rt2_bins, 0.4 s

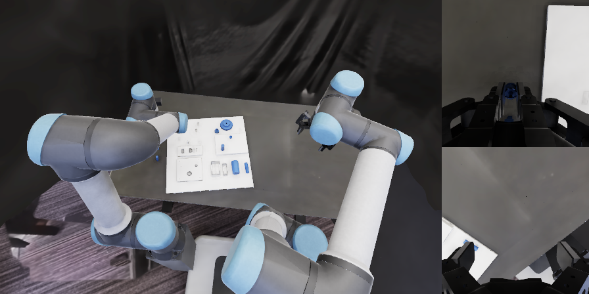R 334 -250 306, 0 2 -100, -68 -73 -1, 85. L 473 378 49, 0 0 -100, 17 -99 0, 12. Camera -151 37 1080, 48 3 -87, 8 -100 1

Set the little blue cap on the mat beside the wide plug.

0 128 128 128 128 128 128 0 128 128 119 128 128 128 255
